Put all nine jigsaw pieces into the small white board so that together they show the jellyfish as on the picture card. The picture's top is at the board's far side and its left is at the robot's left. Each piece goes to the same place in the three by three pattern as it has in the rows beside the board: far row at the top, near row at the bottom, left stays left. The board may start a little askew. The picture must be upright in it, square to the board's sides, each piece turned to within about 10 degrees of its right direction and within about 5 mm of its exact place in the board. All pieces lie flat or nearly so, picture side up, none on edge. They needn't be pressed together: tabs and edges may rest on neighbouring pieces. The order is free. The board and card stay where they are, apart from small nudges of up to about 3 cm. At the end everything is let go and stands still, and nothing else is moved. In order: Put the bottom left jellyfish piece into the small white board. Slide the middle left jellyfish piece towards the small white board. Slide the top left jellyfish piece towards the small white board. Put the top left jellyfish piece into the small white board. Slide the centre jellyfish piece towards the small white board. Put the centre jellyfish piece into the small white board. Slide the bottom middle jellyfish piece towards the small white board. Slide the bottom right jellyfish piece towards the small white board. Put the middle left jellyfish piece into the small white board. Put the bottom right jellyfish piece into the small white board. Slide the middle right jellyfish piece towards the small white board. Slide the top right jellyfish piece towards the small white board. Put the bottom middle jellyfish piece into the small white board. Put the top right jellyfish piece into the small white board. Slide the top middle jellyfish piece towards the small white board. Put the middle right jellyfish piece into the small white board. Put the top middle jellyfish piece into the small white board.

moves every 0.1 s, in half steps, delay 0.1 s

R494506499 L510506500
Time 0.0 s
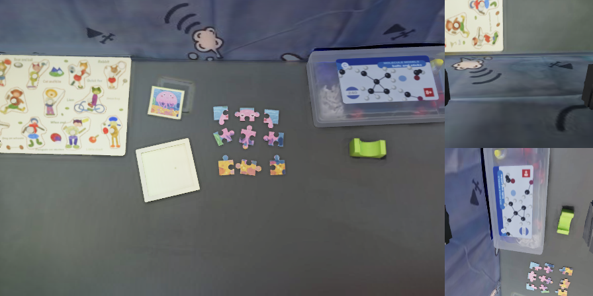C574 R601603315498596527503527404080e566577259 L388605292500600498500498400080e431572260

R490512500498504502500 L518510497
R473524498497506507500 L540522498499500496500
R463534496495508507500e501524478 L561532499
R446546494493510509460e499532468 L585546497499498494500
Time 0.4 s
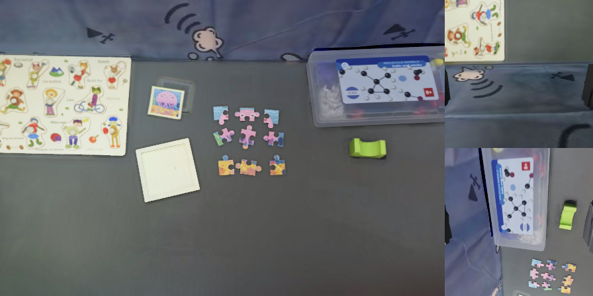C574 R595607315495597525498525403080e564578256 L397609292502600499501499400080e434575255

R438556493494512511460 L601558496499498492500e496568438
R430562493494512513460 L607564496499500492500
R428562493492512513460e483524458 L608566493497502494500
R428562493492514513460e496528460 L609564495499502494500
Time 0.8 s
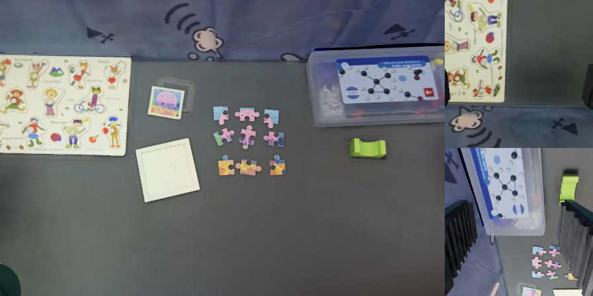C574 R580619314488597521487520403037e560583248 L420622293508600500504499400080e435586243

R434564492494514513468 L607564496499502494500
R432564490494514515480 L607566497499500494500
R428562493494514515491e492520459 L607566497499500494500
R428562493496514515500e502526459 L607564497499500494500e482524478
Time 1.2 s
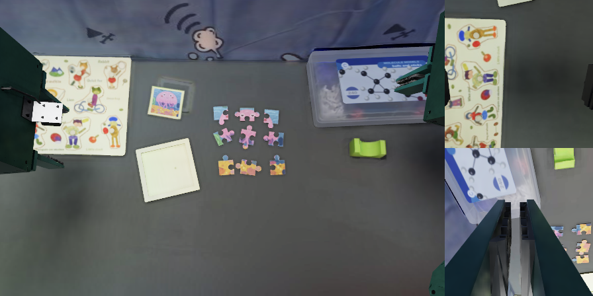C574 R565632312480596519475513404005e556586239 L444635293514599500505499400080e432594234

R432564492496512513500 L607564499501500494500e484518486
R430564491496514515500 L603566500501500494500
R428562491496516515500e498518462 L605566500501500494500
R430564493496516515500e511526464 L607564499501498496500e496498511
